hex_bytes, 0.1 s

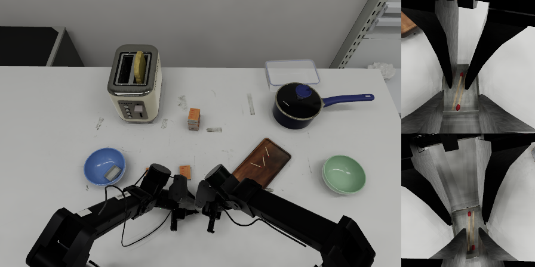R 17 885 244, -46 88 11, 24 1 97, 11. L -12 888 244, 81 59 -3, -3 -1 -100, 33. Camera 902, 0 87 50, 100 -1 0

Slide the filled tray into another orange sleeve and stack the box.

7E48077AB85D860769DFF800800800800800800A2B
